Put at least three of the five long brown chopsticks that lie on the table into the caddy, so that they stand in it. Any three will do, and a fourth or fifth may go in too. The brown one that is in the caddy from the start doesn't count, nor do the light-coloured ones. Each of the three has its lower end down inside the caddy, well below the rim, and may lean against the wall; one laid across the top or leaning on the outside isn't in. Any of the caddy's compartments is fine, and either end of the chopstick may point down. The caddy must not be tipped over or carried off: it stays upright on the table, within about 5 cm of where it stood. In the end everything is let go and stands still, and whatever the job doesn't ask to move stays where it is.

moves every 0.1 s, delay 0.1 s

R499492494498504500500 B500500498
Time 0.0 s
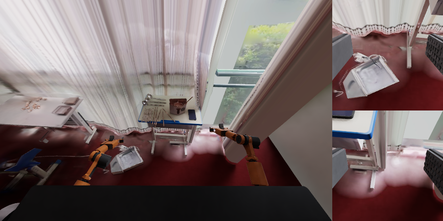C545 R597692391501568574600499499072e599649253 L398705378500567575600500500072e392652239 E500545

R502485487495508500500 L498499500
R500477482493510501500 L498499500
R500471478491513502500
R499469477491514502500
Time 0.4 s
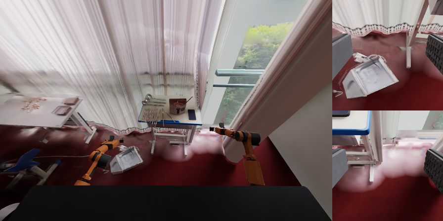C545 R596685384509574567599499487072e592649256 L398705378500567574600500500072e393652239 E500545

R500468477492513502500
R499469477492513502500
R499469477491514502500
R498469477492514504500
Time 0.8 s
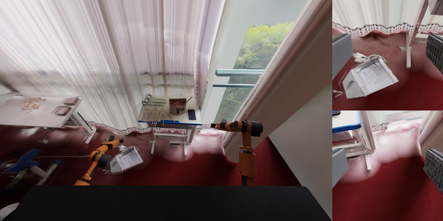C545 R595671375519582554595499468072e582646265 L398705378500567575600500500072e393652239 E500545

R498469477492514504500
R498468477492514504500
R498469477492514505500
R500483487496508503500
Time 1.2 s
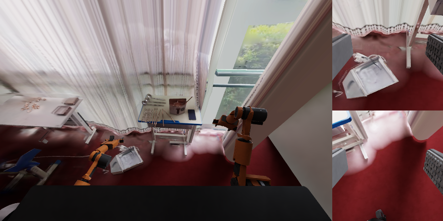C545 R593657365524589540586499449072e575639278 L398705378500567575600500500072e393652239 E500545

R502496497
R502502498
R502501498
R503501498
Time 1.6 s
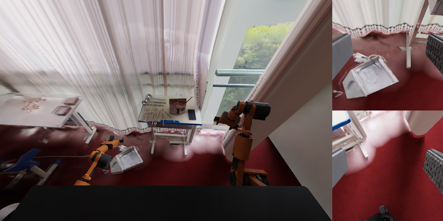C545 R592653364525589538584500446072e573637282 L398705378500567575600500500072e393652239 E500545

R502501499
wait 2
B505502505
B509503511
B514505515
B517506517
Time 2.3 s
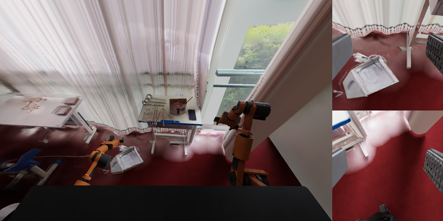C545 R592653365524589538584500446072e573637283 L398705378499567575600500501072e392652239 E500545

B518507518
B518507518
B518507518
B518507519
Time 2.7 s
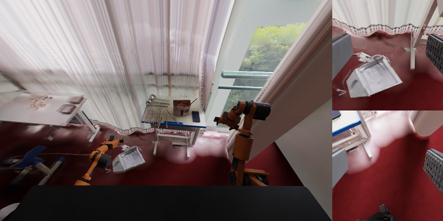C545 R595655367524589538585500447072e578638285 L401706378498567575600500502072e398653238 E500545

B518507519
B518507519
B519507519
B519507518
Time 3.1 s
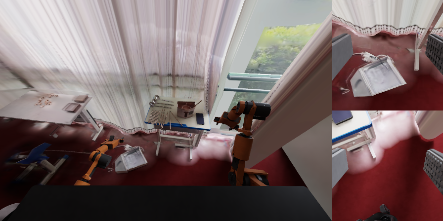C545 R595655366524589538585500447072e578639284 L401707376498567575600500502072e398654237 E500545

B519507518
B519507518
B518507519
B518507519
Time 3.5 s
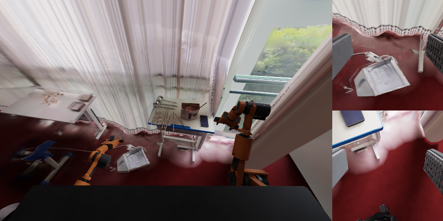C544 R595653369524589538585500447072e577636287 L401704380499567575600500502072e397651241 E500545

B518507519
B518507519
B518507518
B518506518
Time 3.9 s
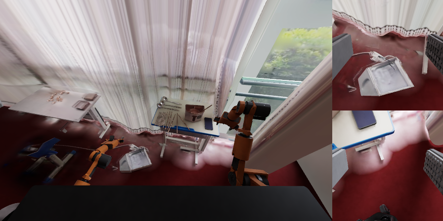C544 R599654368523589539586500448072e582638286 L404706376497567574600500504072e403653237 E500545

B518506518
B519506519
B519507519
B519507519
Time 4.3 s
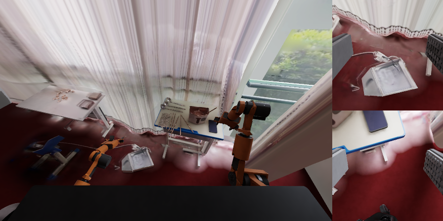C545 R593654368523589538585500448072e576638285 L398706377498567575600500503072e396653237 E500545

B518507518
B518507518
B518507518
B518507519
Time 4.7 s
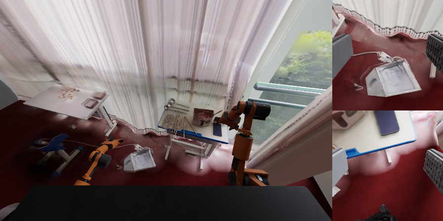C545 R597653366523589538585500448072e580637284 L403705376498567575600500503072e400652236 E500545

B519507519
B519507519
B519507519
B519507518
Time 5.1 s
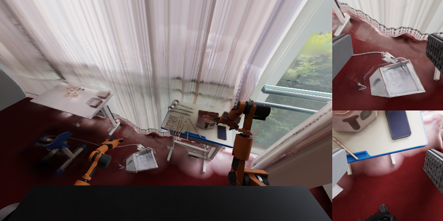C545 R593655366524589538585500447072e574639284 L398707378499567575600500501072e394654239 E500545

B518506518
B518506518
B518506518
B518507519
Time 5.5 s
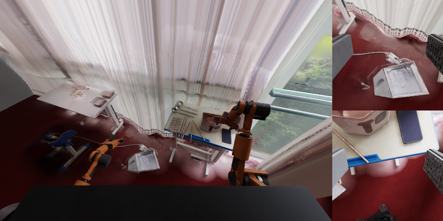C545 R593652367523589538585500448072e575636285 L399704377498567575600500503072e396651237 E500545

B519507519
B519507519
B519507518
B519507518
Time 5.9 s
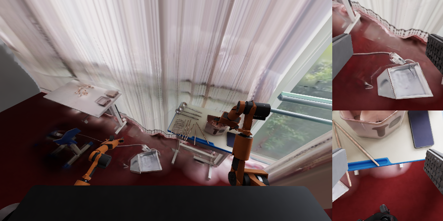C545 R597651369524589538585500447072e579634287 L403702380498567575600500502072e400649240 E500545

B518506518
B518506519
B518506519
B518507519
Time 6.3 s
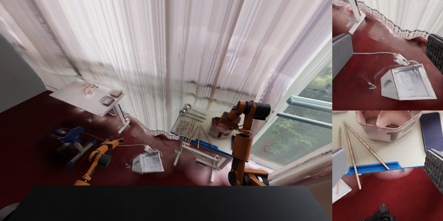C544 R591650369523589538586500448072e574634286 L396702377497567574600500503072e395649237 E500545

B519507519
B519507518
B519507518
B519506518
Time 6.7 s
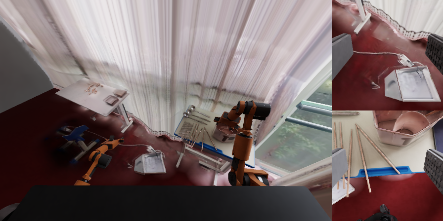C544 R596651367524589538585500447072e578635285 L402703378499567575600500502072e399650238 E500545

B518506518
B518506519
B518506519
B518507519
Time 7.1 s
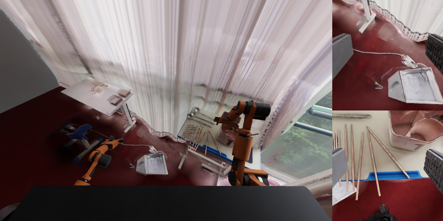C544 R595650367523589538585500448072e577634285 L400702377498567575600500503072e398649237 E500545

B519507519
B519507518
B519506518
B514504513
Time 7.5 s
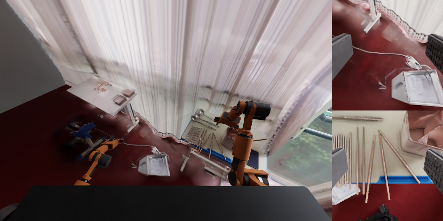C544 R595653367524589538585500447072e578637285 L401705377498567575600500502072e398652238 E500545

B509503508
B505502504
hold
hold
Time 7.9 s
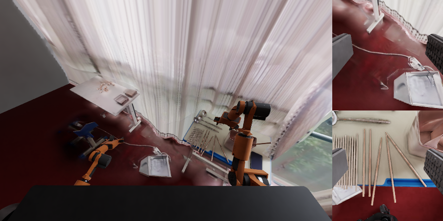C545 R595657364524589538585500447072e577640282 L401708376499567575600500501072e397655237 E500545

hold
hold
R499510503497501502491
R497519507494503504491
R496525509491504506478
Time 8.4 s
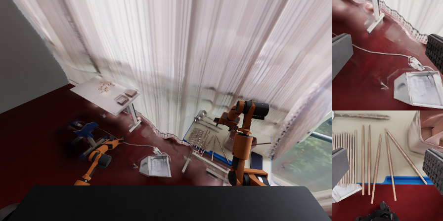C545 R595661364523591534584499445067e577640283 L401708376499567575600500501072e397655237 E500545

R496531511490504507484
R497522508493503505491
R497522506494503505488
R497530508492503506489
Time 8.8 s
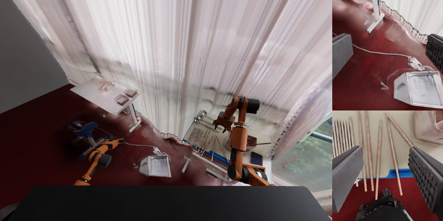C545 R594672368516596521580499440045e577636288 L401708376499567575600500501072e397655237 E500545

R497527507493502505491
R497527505494502505491
R498531505493502506492
R498528503493501505494
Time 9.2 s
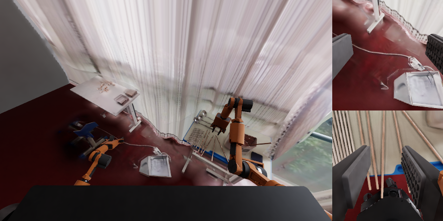C545 R592685370508599510578500438029e578633292 L401708376499567575600500501072e397655237 E500545

R500526502495501504495
R500528502495501504500
R500524501496501504500
R500517500497500503500
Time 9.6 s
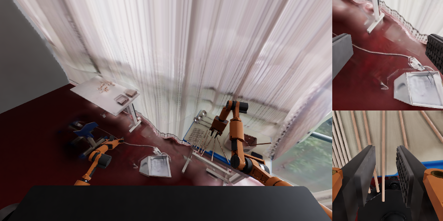C545 R592697371502600501577499437021e581631295 L401708376499567575600500501072e397655237 E500545

R500513501
R500512501
R500511500
R500509500
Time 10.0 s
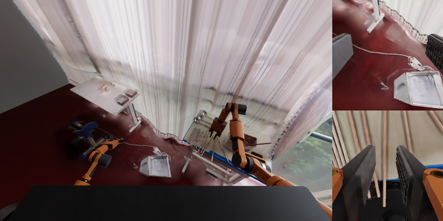C545 R592702371500600500578500437021e583630296 L401708376499567575600500501072e397655237 E500545

R500507500
R500506500
R500506500
R501506500
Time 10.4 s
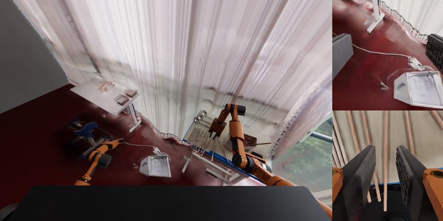C545 R591704372500600500578500437021e583630296 L401708376499567575600500501072e397655237 E500545

R500505500
R500505500
R500503500
hold
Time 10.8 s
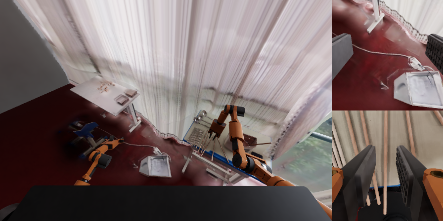C545 R592706372500600500578500437021e583631296 L401708376499567575600500501072e397655237 E500545

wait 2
R500507500
R500514501
R500518501500501499500
R500517501
